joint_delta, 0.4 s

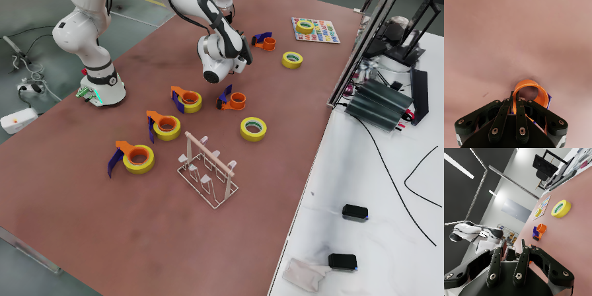R joints 10 28 16 -123 106 107 -93, 464 -48 230, -1 100 0, 50 0 -87, 41. L joints -41 14 -10 -148 31 155 79, 272 216 35, 8 16 -98, -39 91 12, 9. Camera 851 -1134 873, -22 55 -80, 89 45 6

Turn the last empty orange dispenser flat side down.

R532520502533512521453501 L502483497494495491504492
